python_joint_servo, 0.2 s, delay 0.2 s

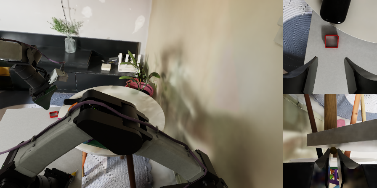R joints 85 144 102 -63 26 -59, 137 61 -36, 42 -27 -87, 54 84 0, 12. L joints -11 134 107 -50 26 62, 472 171 25, 13 -47 -87, -97 -24 -1, 51. Camera -269 -20 560, 80 -24 -55, -21 -97 11
right.servo_j([1.481, 2.506, 1.772, -1.102, 0.462, -1.024])
right.gripper.move(0.012)
left.servo_j([-0.191, 2.334, 1.875, -0.872, 0.456, 1.086])
left.gripper.move(0.051)

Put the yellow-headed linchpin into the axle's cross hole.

right.servo_j([1.445, 2.386, 1.769, -1.144, 0.434, -1.045])
right.gripper.move(0.000)
left.gripper.move(0.052)
